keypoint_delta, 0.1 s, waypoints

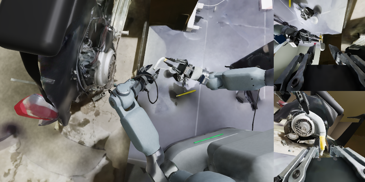R 157 897 338, -92 -10 39, 38 -54 75, 20. L 93 849 278, 54 56 63, -82 19 53, 46. Camera 1284, 0 98 18, 100 0 0

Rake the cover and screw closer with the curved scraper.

R500499500508491514493512485 L504503506536491477464508523
